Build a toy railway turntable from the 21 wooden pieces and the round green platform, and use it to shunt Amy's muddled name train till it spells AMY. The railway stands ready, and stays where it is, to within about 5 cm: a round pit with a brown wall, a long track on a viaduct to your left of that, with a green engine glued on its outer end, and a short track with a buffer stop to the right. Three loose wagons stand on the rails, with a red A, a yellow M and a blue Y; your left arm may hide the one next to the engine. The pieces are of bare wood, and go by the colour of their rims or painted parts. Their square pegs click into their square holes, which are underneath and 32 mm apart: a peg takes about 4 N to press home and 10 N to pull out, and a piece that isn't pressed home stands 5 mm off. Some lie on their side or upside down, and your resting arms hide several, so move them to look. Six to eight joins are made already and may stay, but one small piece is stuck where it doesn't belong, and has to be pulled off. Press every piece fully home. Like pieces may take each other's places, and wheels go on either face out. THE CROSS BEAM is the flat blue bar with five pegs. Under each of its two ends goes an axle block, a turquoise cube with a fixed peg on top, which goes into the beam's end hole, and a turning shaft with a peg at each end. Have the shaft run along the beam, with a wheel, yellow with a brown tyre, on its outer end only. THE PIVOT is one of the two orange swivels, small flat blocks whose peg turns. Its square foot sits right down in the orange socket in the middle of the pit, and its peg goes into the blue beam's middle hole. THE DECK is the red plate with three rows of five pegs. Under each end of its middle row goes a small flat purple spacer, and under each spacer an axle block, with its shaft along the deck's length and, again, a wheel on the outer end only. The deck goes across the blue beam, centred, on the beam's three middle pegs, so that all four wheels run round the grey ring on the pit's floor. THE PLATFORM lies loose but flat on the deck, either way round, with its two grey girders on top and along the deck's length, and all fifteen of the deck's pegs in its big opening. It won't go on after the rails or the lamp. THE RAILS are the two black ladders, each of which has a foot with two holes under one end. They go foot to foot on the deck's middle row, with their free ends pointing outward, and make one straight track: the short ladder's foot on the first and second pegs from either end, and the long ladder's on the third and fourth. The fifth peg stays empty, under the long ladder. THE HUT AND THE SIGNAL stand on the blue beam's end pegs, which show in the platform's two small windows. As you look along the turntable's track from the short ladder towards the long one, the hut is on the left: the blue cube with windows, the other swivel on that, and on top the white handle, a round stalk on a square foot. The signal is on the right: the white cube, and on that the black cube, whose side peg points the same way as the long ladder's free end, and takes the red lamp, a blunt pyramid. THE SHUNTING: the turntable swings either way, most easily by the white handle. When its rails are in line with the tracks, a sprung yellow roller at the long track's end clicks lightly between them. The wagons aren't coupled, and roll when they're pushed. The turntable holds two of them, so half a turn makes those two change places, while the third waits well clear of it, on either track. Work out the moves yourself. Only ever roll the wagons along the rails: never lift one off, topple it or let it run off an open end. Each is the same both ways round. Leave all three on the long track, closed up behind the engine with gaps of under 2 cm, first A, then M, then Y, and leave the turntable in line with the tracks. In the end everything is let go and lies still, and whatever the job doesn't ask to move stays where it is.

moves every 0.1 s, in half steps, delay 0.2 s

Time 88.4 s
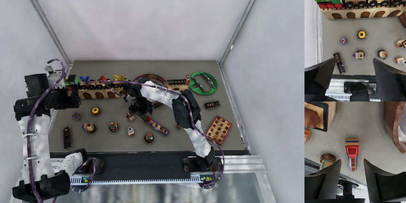C558 R494713355501600501555498584051 L406661349499571571600499503084

R497530503
R497526503501502504500
R499526503501502502500
R500526500
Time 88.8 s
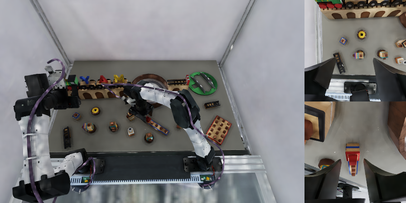C558 R494717355501600502555498584051 L406661349499571571600499503084

R502524499
R504520499497502499500
R504512499
R502510499498502501495
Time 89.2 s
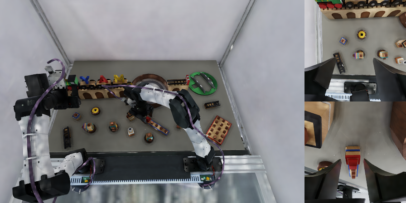C558 R494719355501600501555498584051 L406661349499571571600499503084

R503504501500502500494
R503504501500502500495
R503504501
R503504501
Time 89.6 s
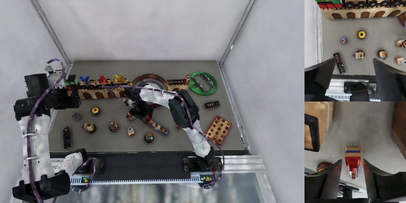C558 R494720355502600501555498584046 L406661349499571571600499503084

R503504501
R503504501
R503504501500502500494
R503502501500502500494
R503502501500502500495
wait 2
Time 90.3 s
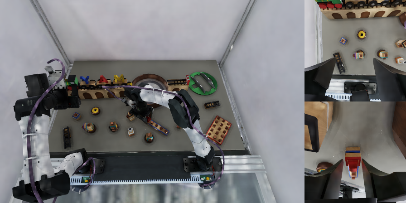C558 R495721354502600501555498584041 L406661349499571571600499503084

hold
R501500502501500502477
R500500500501500502477
R498498501500500500483
R498498501500500500487
